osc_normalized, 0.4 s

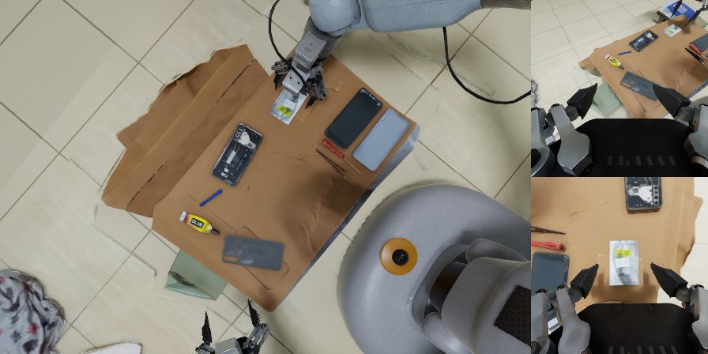R 563 -185 44, 0 40 -92, 100 1 0, 88. L 417 306 162, 57 -45 -68, -61 -79 0, 92. Camera 476 66 966, 3 -5 -100, -83 -55 0

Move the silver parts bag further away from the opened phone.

[0.011, -0.003, -0.009, 0.004, 0.001, -0.002, -0.92, 0.000, 0.000, 0.000, 0.000, 0.000, 0.000, -1.00]
